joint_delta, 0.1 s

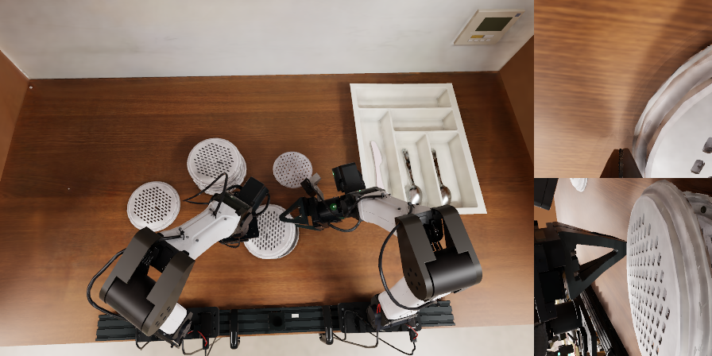R joints 13 101 41 -17 -63 14, 241 -37 79, -10 89 -43, 4 -43 -90, 78. L joints -36 97 50 -41 -1 -41, 221 97 24, 1 -1 -100, 11 -99 1, 0. Camera 35 45 931, 36 -3 -93, -3 -100 2

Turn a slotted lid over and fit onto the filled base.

R503505491516504515516 L502515501500504499500
